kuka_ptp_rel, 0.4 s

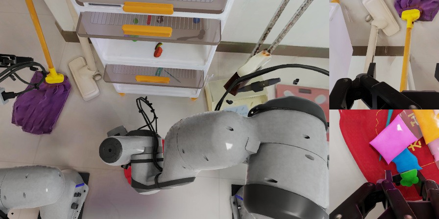R joints 55 21 18 -131 -29 148 24, 160 113 39, 14 -5 -99, -94 29 -15, 38. L joints 7 -64 4 -160 -1 127 9, 349 440 404, 50 2 -86, 0 100 2, 89. Camera 30 -22 969, 33 2 -94, 7 -100 0

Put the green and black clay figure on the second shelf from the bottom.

R: PTP_REL {A1 1.08, A2 -9.87, A3 0.70, A4 -1.92, A5 -1.08, A6 -6.98, A7 9.69}
R: GRIP(38.3)
L: GRIP(88.8)
